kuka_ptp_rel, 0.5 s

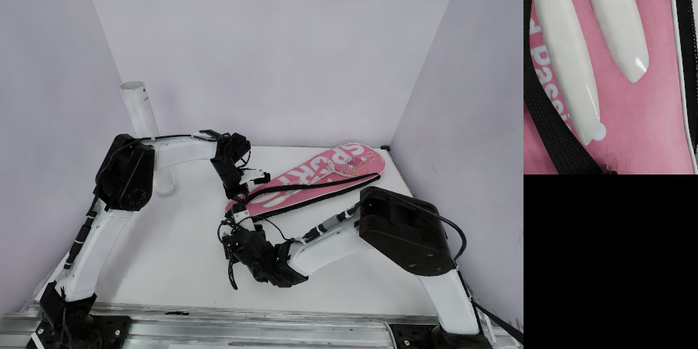R joints 74 126 69 24 42 26, 253 75 61, 81 42 -41, -44 90 4, 66. L joints -37 137 115 -58 17 35, 384 66 48, -2 -34 -94, -96 -27 12, 0. Camera -177 1 658, 75 1 -66, 3 -100 1

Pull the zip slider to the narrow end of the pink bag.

R: PTP_REL {A1 2.31, A2 -3.77, A3 -2.44, A4 -2.84, A5 1.91, A6 2.04}
R: GRIP(66.3)
L: PTP_REL {A1 -0.72, A2 -15.45, A3 -26.39, A4 13.69, A5 -1.29, A6 -5.91}
